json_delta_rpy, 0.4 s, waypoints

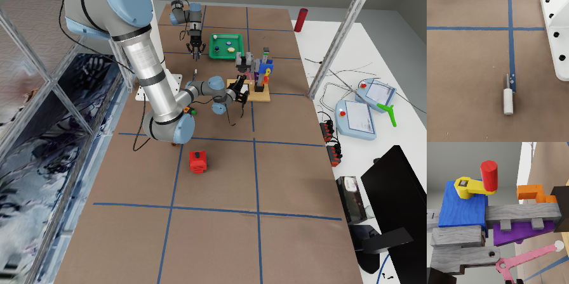R 539 -17 135, 47 88 -1, -2 0 -100, 8. L 212 254 72, 2 -50 -86, -100 -1 -2, 34. Camera 410 -1103 1005, -3 57 -82, 100 6 1

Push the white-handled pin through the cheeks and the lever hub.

{"right": {"position": {"x": 3.4, "y": 0.4, "z": 4.3}, "grip": 0.00}, "left": {"position": {"x": 0.0, "y": -0.3, "z": 0.1}}}
